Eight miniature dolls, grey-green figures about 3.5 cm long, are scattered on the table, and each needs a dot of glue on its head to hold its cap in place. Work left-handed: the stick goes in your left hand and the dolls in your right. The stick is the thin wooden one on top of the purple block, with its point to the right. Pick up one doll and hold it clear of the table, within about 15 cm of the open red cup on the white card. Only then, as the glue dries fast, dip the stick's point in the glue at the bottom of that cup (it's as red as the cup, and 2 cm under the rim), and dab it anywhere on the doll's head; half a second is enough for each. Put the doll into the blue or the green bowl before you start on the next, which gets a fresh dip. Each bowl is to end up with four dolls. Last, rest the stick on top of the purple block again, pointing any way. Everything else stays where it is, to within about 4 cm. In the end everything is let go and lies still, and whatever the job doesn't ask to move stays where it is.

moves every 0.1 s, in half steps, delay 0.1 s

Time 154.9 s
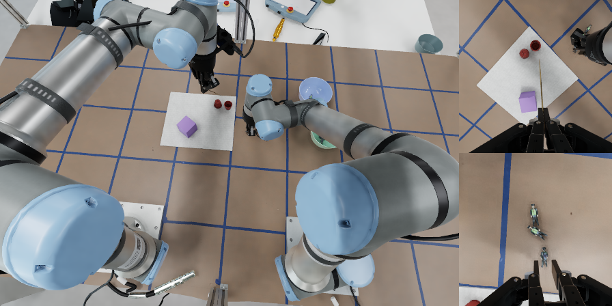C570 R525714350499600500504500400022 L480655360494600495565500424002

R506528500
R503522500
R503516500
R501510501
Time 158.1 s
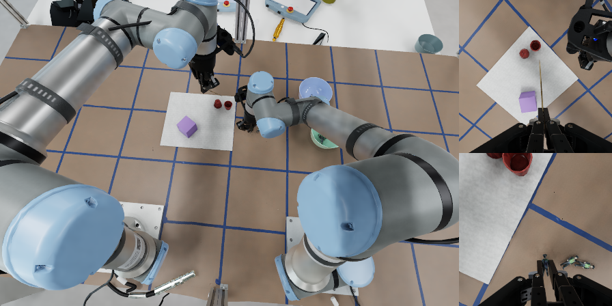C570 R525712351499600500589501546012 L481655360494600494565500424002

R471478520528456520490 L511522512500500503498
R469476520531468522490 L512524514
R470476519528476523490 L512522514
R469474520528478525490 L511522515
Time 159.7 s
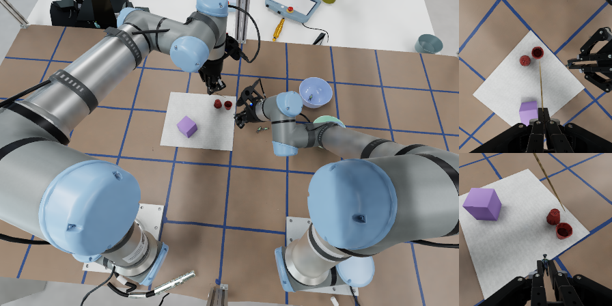C570 R510700361450580533556500583012 L485667366492599493565500424002

R468476517520482531490 L509524514
R468476517519482530490 L508524512
R477480514516486525490 L508518510
R478482513514486523490 L506516508
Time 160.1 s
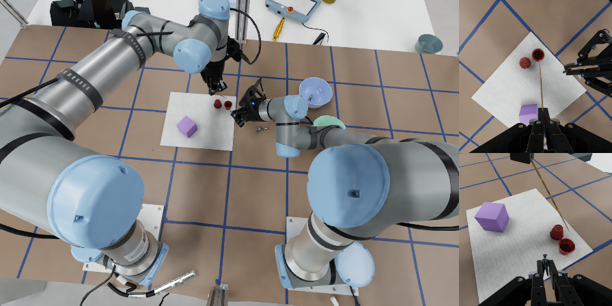C570 R507698363440572535550500586012 L486669367492599493565500424002

R479482511513486522490 L506512505
R479482511513486522490 L504512504
R479482511511488523490 L504510504
R484484509510490519490 L503508503499500501498
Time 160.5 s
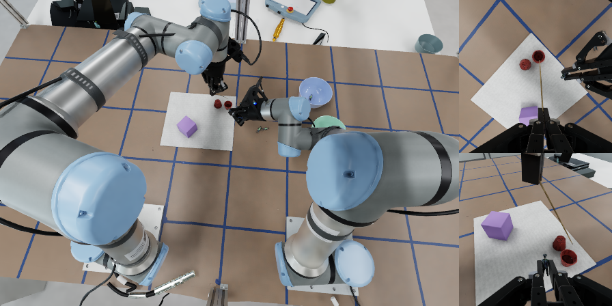C570 R504696364431564535545500589012 L487671368492599494565500424002

R489490506506492514490 L503510503
R493494505503496508490 L503510503
R496496502 L503508505
R497496500 L503508505
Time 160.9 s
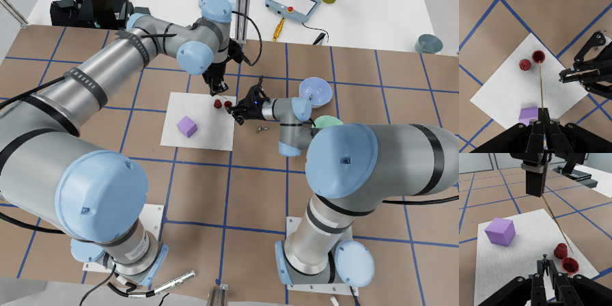C570 R503695365426558534542501591012 L487672368492599493565500424002

L503508505
L504508504499500501498
L504508504
L504508504
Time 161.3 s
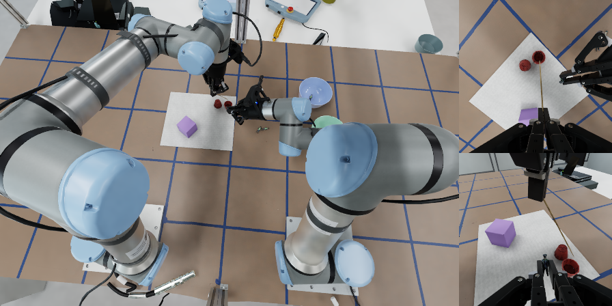C570 R502694365426558534542501591012 L487673369491599493565500424002

L504508504
L504508504
L504508504
L503508505499500501498
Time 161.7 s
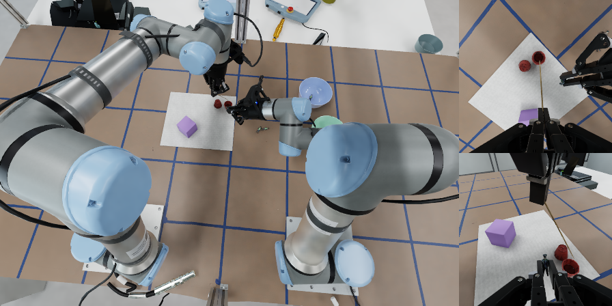C570 R502694365426557534542501591012 L488674369491599492565500424002

L503506505
L503506505
L503506503
L503506503
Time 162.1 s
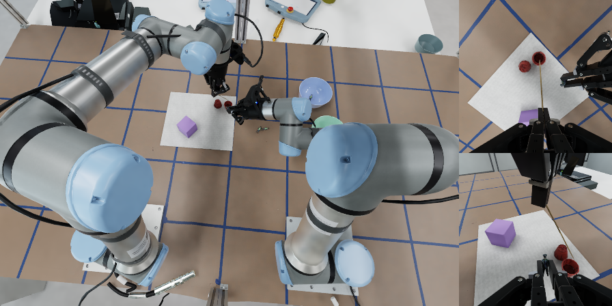C570 R502694365426558534542501591012 L488675370491599492565500424002

L503506503
L503506503
L504506504
L504506504500500503498
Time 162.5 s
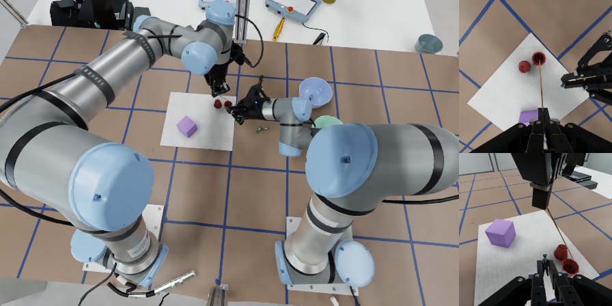C570 R502694365426558534542501591012 L488676370490599491565500424002

L504506504
L502504504
L502506504
L502506504
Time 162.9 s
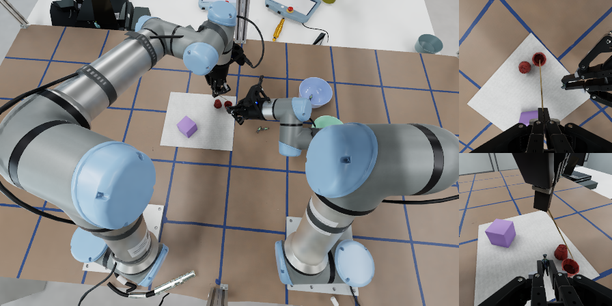C570 R502694365426558534542501591012 L489677370490599491565500424002

L503506503
L503504503
hold
hold
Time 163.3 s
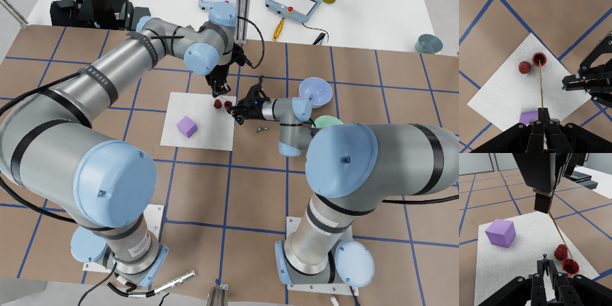C570 R502694365426558534542501591012 L489677370489599491565500424002

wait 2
L501508501
L501516501
L500524500
L499530499
L499534499
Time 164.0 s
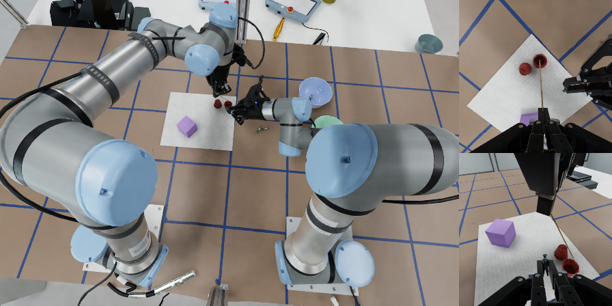C570 R502694365426558534542501591012 L489679371489599492565501424002

L499534499
L499536499
L499536499
L500536497
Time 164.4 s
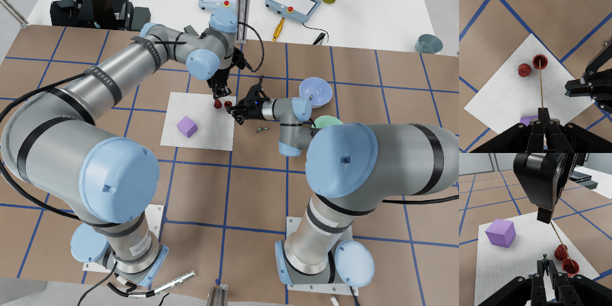C570 R502694365426558534542501591012 L489683371489599492565501424002

L498536496
L498528496
L498520496
L497514497
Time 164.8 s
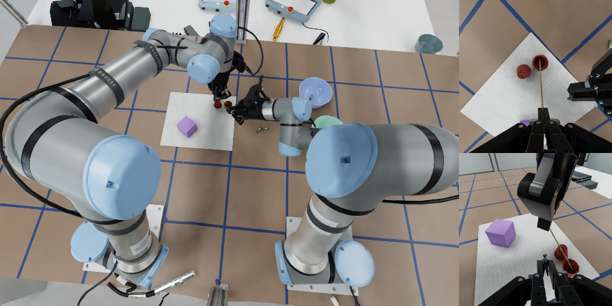C570 R502694365426558534542501591012 L489686371489599492565501424002

L499508499
L499504499
hold
L499474499
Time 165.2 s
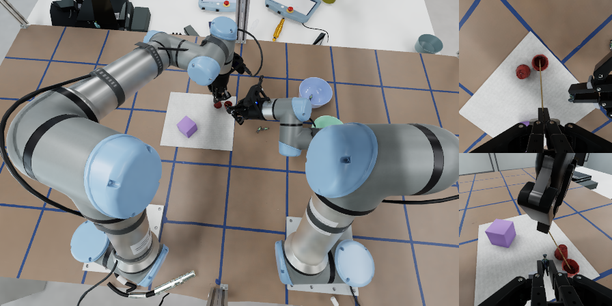C570 R502694365426558534542501591012 L489688371489599491565501424002

L500446500
L495404479
L489366461
L481354429
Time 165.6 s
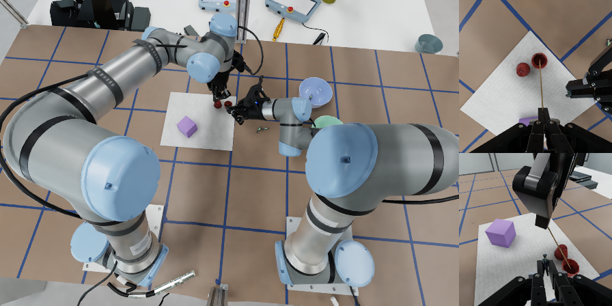C570 R502694365426558534542501591012 L489683370489599491565500424002

L474348404
L477384418
L477404421
L481422429
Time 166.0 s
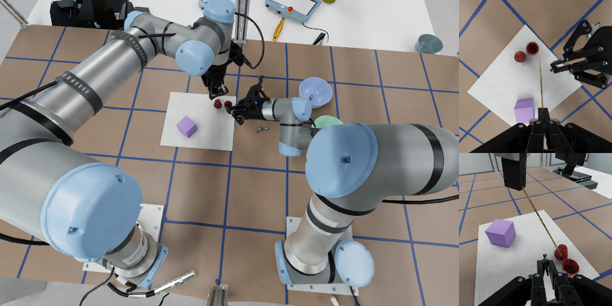C570 R502694365426558534542501591012 L486667361489599491565500424002

L486444447
L492460464
L496476478
L499486489
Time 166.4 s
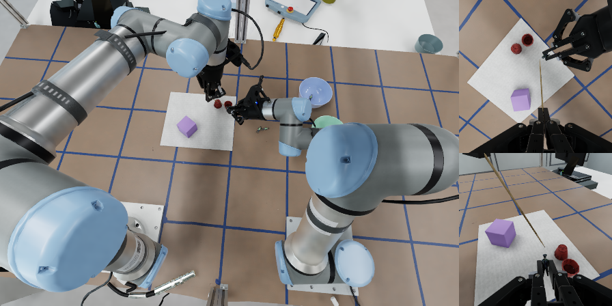C570 R502694365426558534542501591012 L484660354489599491565500424002

L500490494
L500494497
L501494499
L501496499
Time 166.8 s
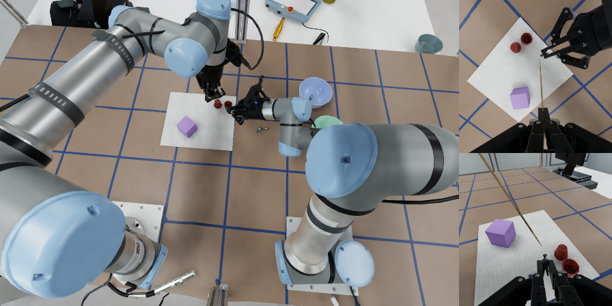C570 R502694365426558534542501591012 L484659353489599491565500424002

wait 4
L501502501
L504504501
L506506503
L507508501
L506506503
L507508501
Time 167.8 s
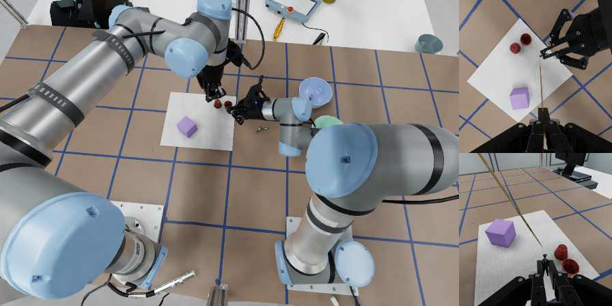C570 R502694365426558534542501591012 L485658353489599492565501424002

L507506501
L506506500
L504508501
L504508501
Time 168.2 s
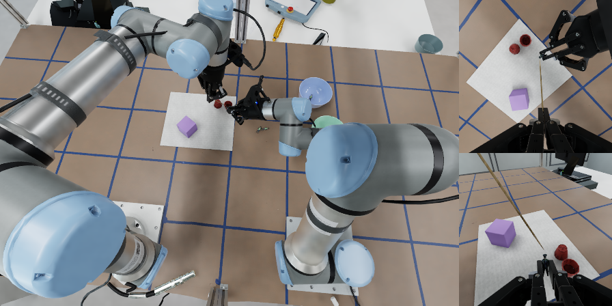C570 R502694365426558534542501591012 L485659353489599492565501424002

L503508500
L503510500
L501510499
L501512499
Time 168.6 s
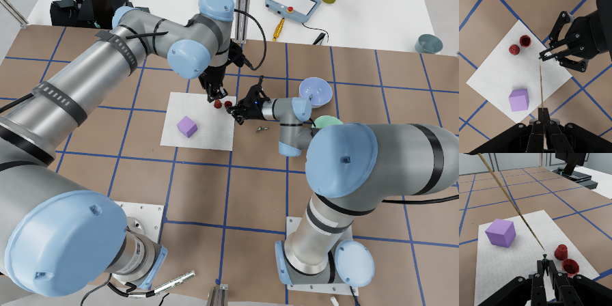C570 R502694365426558534542501591012 L486659353489599492565501424002

L500512497
L500512497
L500512497
L500512497
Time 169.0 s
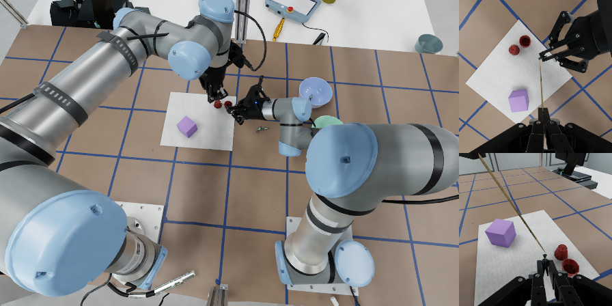C570 R502694365426558534542501591012 L486660353489599492565501424002

L499512499
L499510499
L499508499
L499506499
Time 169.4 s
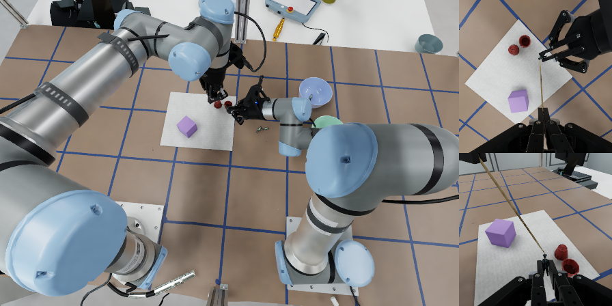C570 R502694365426558534542501591012 L486661353489599492565501424002

L499506499
L499506499
L499504499
hold
hold
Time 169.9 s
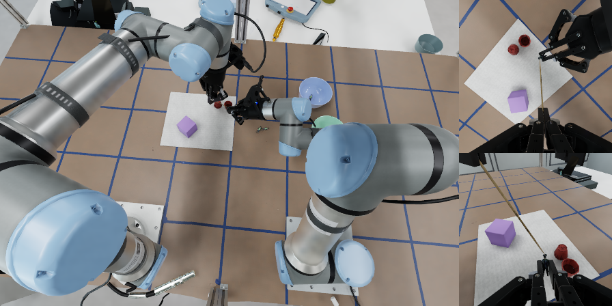C570 R502694365426558534542501591012 L486661353489599492565501424002

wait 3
R505502507
R520508523496506496490
R542516549490514491490
R575524578479522484490
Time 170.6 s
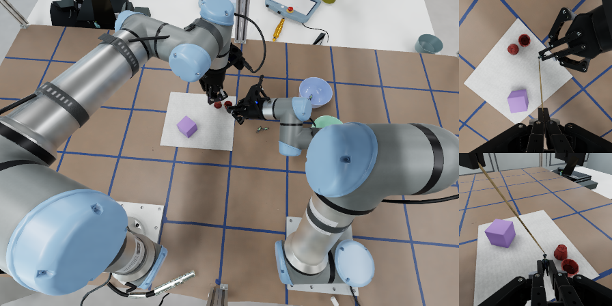C570 R503694366426558534543501590012 L486662353489599491565500424002

R606532603472532477490
R641534621463540472490
R673534631457548467490
R701530629451554462490
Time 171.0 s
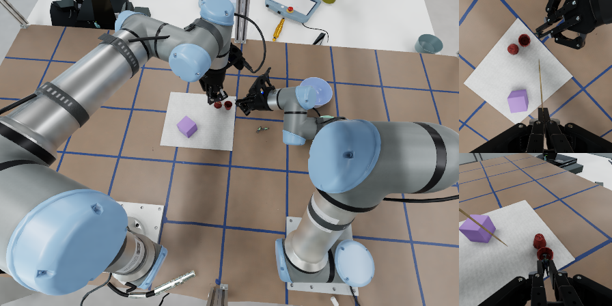C570 R517698379437569536555507583012 L486662353489599491565500424002

R728520621448558459490
R745508604445558456490
R694500572457546467490
R701488554456544466490
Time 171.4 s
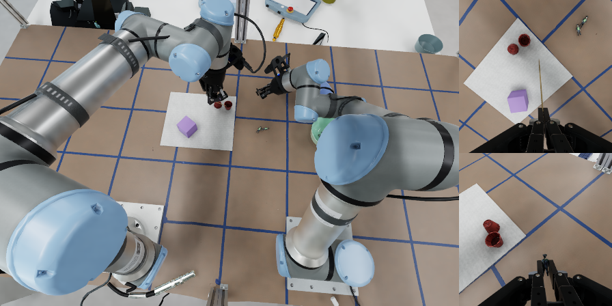C570 R539700392456584533572512568012 L486662353489599491565500424002

R709476537455544463490
R725462522453548460490
R733448507451548459490
R726438491453546460490
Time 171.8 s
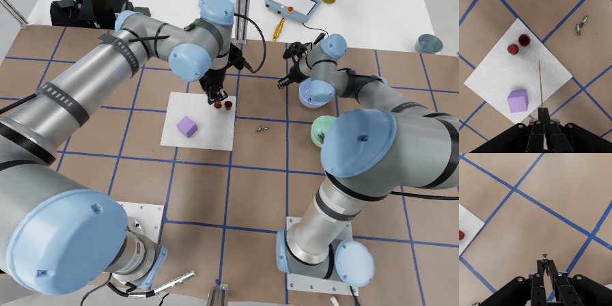C570 R564698398474594523586511551012 L486662353489599491565500424002

R708432477455540463490
R683434470463534467490
R648440469469528472490
R609454474478520480490
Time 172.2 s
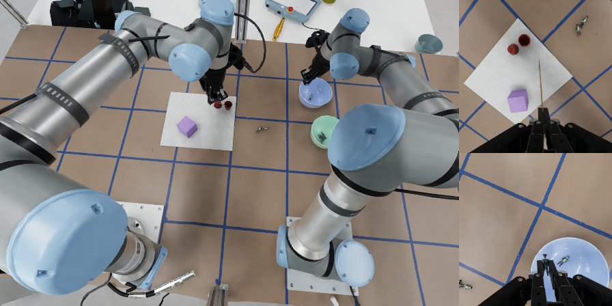C570 R589690397492599508594505533012 L486662353489599491565500424002

R571470481485514487490
R540482488491508492490
R522492493496504496490
R511496497
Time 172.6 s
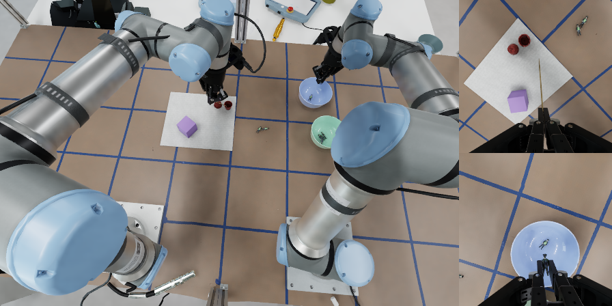C570 R599686394499600501596501527012 L486662353489599491565500424002

R507500498
R504500498
hold
hold
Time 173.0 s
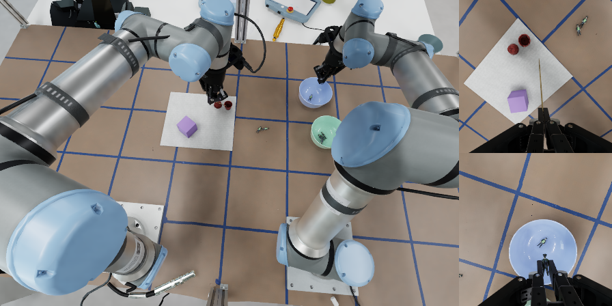C570 R600685394500600500597500526012 L486662353489599491565500424002

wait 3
R500510500500508500490
R500520500500516500490
R500530500500524500490
R500538500500530500490
R500540500500534500490
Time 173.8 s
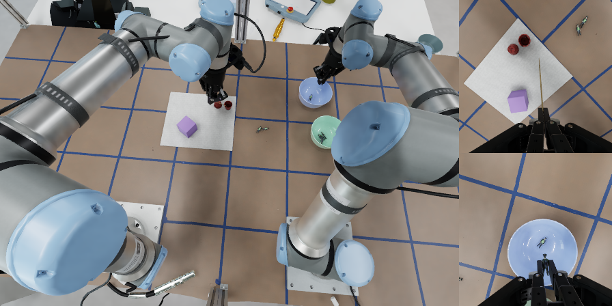C570 R601687394500600500598500521012 L486662353489599491565500424002

R500542500500534500490
R500542500500536500490
R500542500500536500490
R500544500500536500490
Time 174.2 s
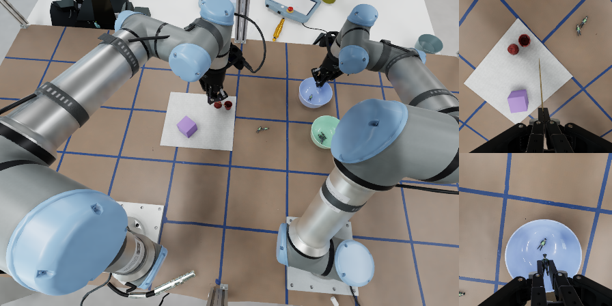C570 R601692394500600500600500507012 L486662353489599491565500424002

R500544500500536500490
R500544500500536500490
R500542500500534500490
R500542500500534500490
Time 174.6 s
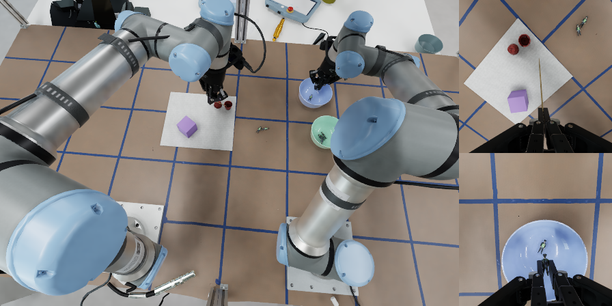C570 R601698394500600500599500490012 L486662353489599491565500424002

R500542500500534500490
R501542499500536500490
R501542499500536500490
R501544499500536500490
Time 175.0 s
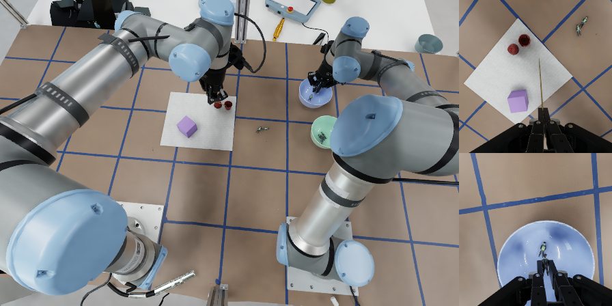C570 R601702394500600500597500477012 L486662353489599491565500424002

R500544500500536500490
R500544500500536500490
R500542500500536500490
R500542500500534500490
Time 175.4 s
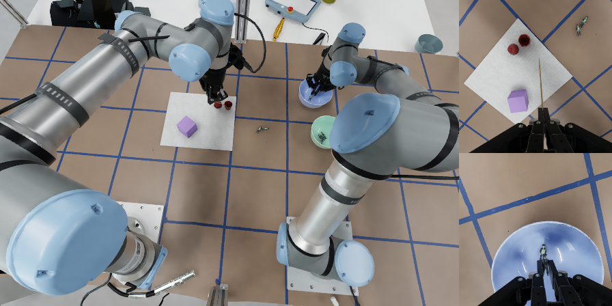C570 R601707394500600500593500463012 L486662353489599491565500424002

R500542500500534500490
R499532499500526500518
R499520499500518500518
R499484499500526500518
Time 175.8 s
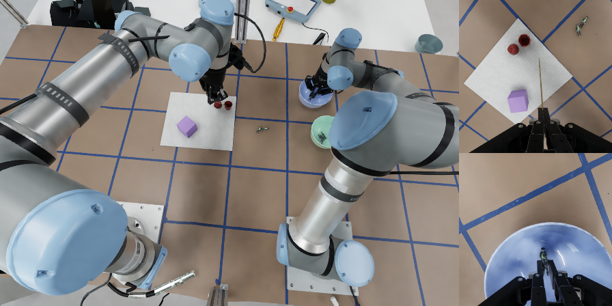C570 R601712394500600500586500449012 L486662353489599491565500424002

R499450499500536500518
R487406491500548500514
R476364484500556500500
R466362478500560500500
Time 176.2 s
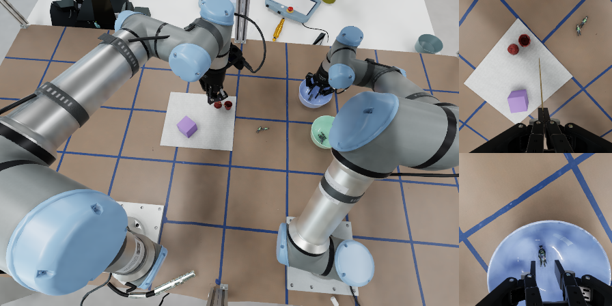C570 R600706393500600499577500436030 L486662353489599491565500424002

R457370473501562499500
R466406478501546499500
R474438484501532499500
R484466491501518501500
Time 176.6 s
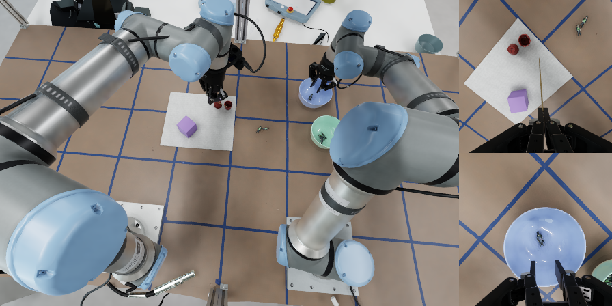C570 R597693391500600499562499422031 L486662353489599491565500424002

R491482495501508501500
R496490499
R496494499
R499496499
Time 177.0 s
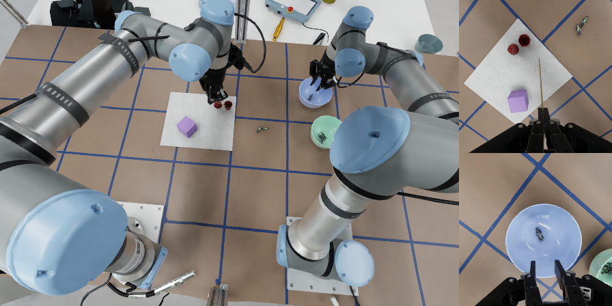C570 R595690390500600500558500418031 L486662353489599491565500424002

hold
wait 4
R494504497499502499500
R477510493499506499500
R448522483499514499500
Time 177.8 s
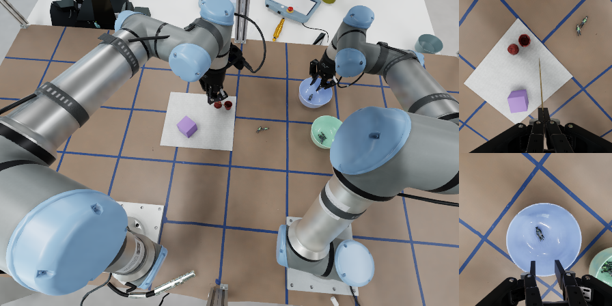C570 R595689390499600500558500418031 L486662353489599491565500424002

R413534471500524500500
R383544457500532500500
R357554441501540499500
R337562424500546500500
